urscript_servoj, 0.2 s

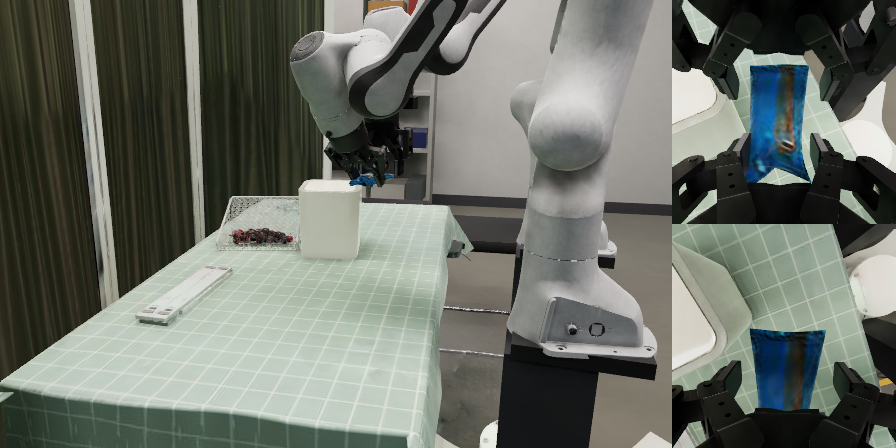R joints 52 -13 -18 -146 -6 134 99, 361 -8 217, 0 0 -100, -96 27 0, 76. L joints -9 -9 -4 -148 -48 124 80, 374 47 213, -17 -59 -79, -97 26 2, 48. Camera 59 1199 446, 31 -91 -27, -95 -32 0
servoj([0.9006, -0.2290, -0.3135, -2.5532, -0.0980, 2.3338, 1.7203]) # right
rq_move(26) # right
servoj([-0.1540, -0.1649, -0.0621, -2.5757, -0.8391, 2.1591, 1.4036]) # left
rq_move(110) # left

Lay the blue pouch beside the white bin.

servoj([-0.1524, -0.1637, -0.0594, -2.5700, -0.8391, 2.1565, 1.4182]) # left
rq_move(135) # left
